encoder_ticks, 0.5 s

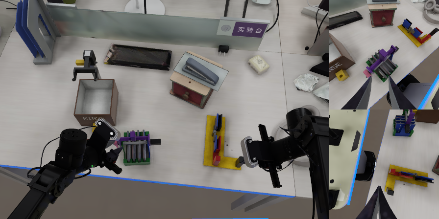R joints -9 80 69 -88 -38 -107, 215 -231 173, -4 63 -78, 100 6 0, 0. L joints -20 60 45 -29 17 11, 271 148 166, 53 -52 -67, -65 -75 7, 32. Camera 1 0 953, 44 0 -90, -1 -100 -1
1943,2962,2835,1049,1614,834,0,1822,2728,2563,1714,2239,2173,32

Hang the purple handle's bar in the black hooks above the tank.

1943,2962,2835,1049,1614,834,0,1595,2793,2663,1641,1874,1828,32
